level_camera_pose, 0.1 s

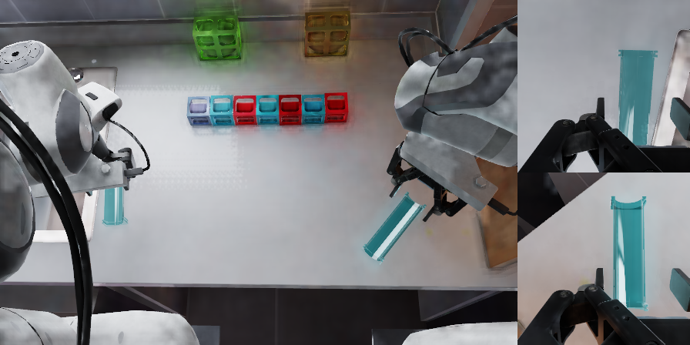R 209 841 276, -29 90 -33, -75 0 66, 64. L -333 845 322, 1 99 -15, -99 -1 -13, 64. Camera 912, -6 92 38, 100 7 0
R552710319471590467425500566064 L417711330501599485401499487064

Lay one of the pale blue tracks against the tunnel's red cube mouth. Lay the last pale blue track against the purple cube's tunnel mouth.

R553713319471590467424500565064 L416713331502599485401500488064
